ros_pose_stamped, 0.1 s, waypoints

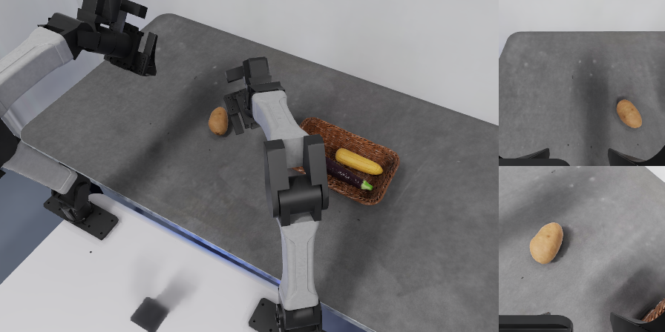R 395 9 118, 46 41 -79, 75 -65 9, 74. L 332 307 242, 74 1 -67, 0 -100 -2, 74. Camera -221 -313 895, 52 28 -81, 48 -88 0
right_pose: {position: {x: 0.3951, y: 0.0091, z: 0.1179}, orientation: {x: -0.854, y: -0.405, z: -0.313, w: 0.094}}
right_gripper: {position: 0.0740}
left_pose: {position: {x: 0.3320, y: 0.3072, z: 0.2418}, orientation: {x: -0.914, y: 0.006, z: -0.405, w: 0.008}}
left_gripper: {position: 0.0740}

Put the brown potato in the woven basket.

right_pose: {position: {x: 0.4025, y: 0.0443, z: 0.1202}, orientation: {x: -0.868, y: -0.352, z: -0.339, w: 0.088}}
left_pose: {position: {x: 0.3318, y: 0.3072, z: 0.2413}, orientation: {x: -0.915, y: 0.006, z: -0.404, w: 0.008}}
